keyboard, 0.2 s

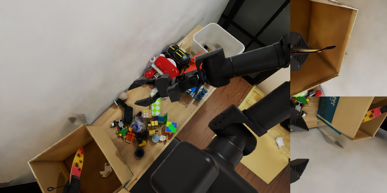R -49 663 263, -88 46 -12, -39 -57 72, 62. L -261 670 -65, -13 57 81, 78 -45 44, 7. Camera 966, 0 93 36, 100 0 0

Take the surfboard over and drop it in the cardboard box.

L> f10 w1 k2 e1 j2 x7
